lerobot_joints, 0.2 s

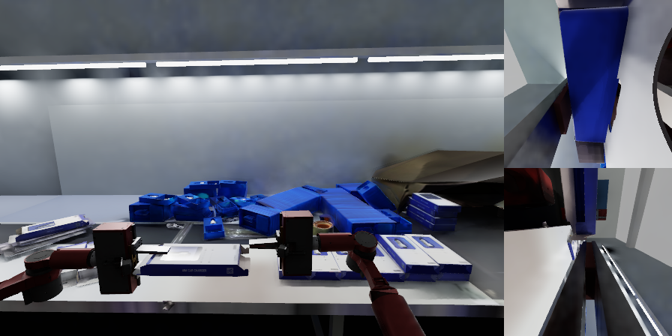R joints 161 -95 -85 -41 82 90 -158, 643 -7 159, 0 100 0, 0 0 100, 0. L joints -143 -51 148 -79 30 -57 -1, 592 207 156, 1 -100 -1, 0 1 -100, 28. Torso joints 264. Base. Camera 70 0 462, 98 -1 -18, -1 -100 -1
{"right_j1.pos": 161.5, "right_j2.pos": -95.2, "right_j3.pos": -84.7, "right_j4.pos": -40.5, "right_j5.pos": 82.5, "right_j6.pos": 89.7, "right_j7.pos": -158.1, "right_grip.pos": 0, "left_j1.pos": -143.1, "left_j2.pos": -51.2, "left_j3.pos": 148.5, "left_j4.pos": -79.3, "left_j5.pos": 29.5, "left_j6.pos": -57.1, "left_j7.pos": -1.1, "left_grip.pos": 31, "t1.pos": 264.0, "forward.pos": 0.0, "left.pos": 0.0, "turn_left.pos": 0.0}

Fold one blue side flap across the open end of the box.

{"right_j1.pos": 161.9, "right_j2.pos": -95.2, "right_j3.pos": -84.7, "right_j4.pos": -39.7, "right_j5.pos": 82.5, "right_j6.pos": 89.3, "right_j7.pos": -158.5, "right_grip.pos": 0, "left_j1.pos": -143.1, "left_j2.pos": -51.2, "left_j3.pos": 148.2, "left_j4.pos": -79.7, "left_j5.pos": 29.3, "left_j6.pos": -56.9, "left_j7.pos": -1.1, "left_grip.pos": 26, "t1.pos": 264.0, "forward.pos": 0.0, "left.pos": 0.0, "turn_left.pos": 0.0}
